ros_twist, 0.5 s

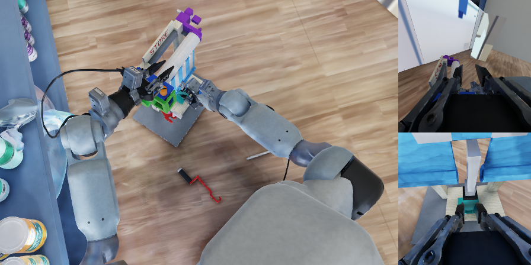R 533 -303 83, 70 11 -70, 15 -99 0, 22. L 499 -228 475, 3 -97 -22, -98 -8 21, 30. Camera 116 44 1433, 19 -20 -96, -72 -69 0

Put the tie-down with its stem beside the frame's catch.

right_twist: {linear: {x: -0.008, y: -0.001, z: 0.002}, angular: {x: 0.00, y: 0.00, z: 0.00}}
right_gripper: {position: 0.000}
left_twist: {linear: {x: 0.000, y: 0.000, z: 0.000}, angular: {x: 0.00, y: 0.00, z: 0.00}}
left_gripper: {position: 0.030}
